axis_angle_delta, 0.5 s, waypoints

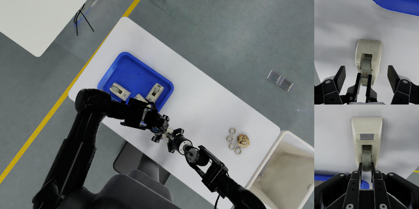R 230 14 73, -6 42 -91, -99 -14 0, 18. L 230 53 80, -12 -37 -92, 98 13 -18, 71. Camera 306 148 1003, 3 2 -100, 56 -83 0

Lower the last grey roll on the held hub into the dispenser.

right position: 0.0 0.0 0.0; gripper: 2.9
left position: 0.0 0.0 0.0; gripper: 7.2
